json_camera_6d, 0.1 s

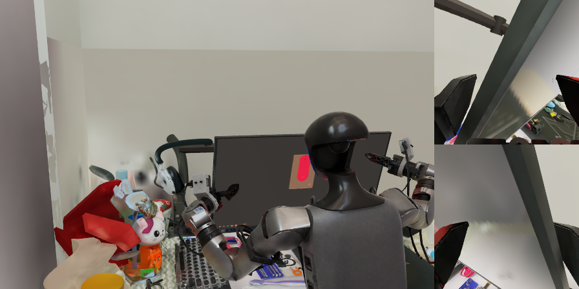R 504 42 1203, -74 -30 60, 58 15 80, 82. L 26 133 1134, 54 -38 75, 75 -18 -63, 82. Camera 602, 0 -98 -19
{"right": {"position": [0.504, 0.042, 1.203], "rotation": [0.328, -0.942, -0.066, 0.582, 0.147, 0.800], "gripper": 0.082}, "left": {"position": [0.026, 0.133, 1.134], "rotation": [-0.376, -0.908, -0.185, 0.754, -0.184, -0.631], "gripper": 0.082}}

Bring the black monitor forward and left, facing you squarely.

{"right": {"position": [0.478, 0.041, 1.185], "rotation": [0.338, -0.941, -0.035, 0.474, 0.138, 0.870], "gripper": 0.082}, "left": {"position": [0.027, 0.141, 1.102], "rotation": [-0.395, -0.903, -0.167, 0.742, -0.206, -0.637], "gripper": 0.082}}
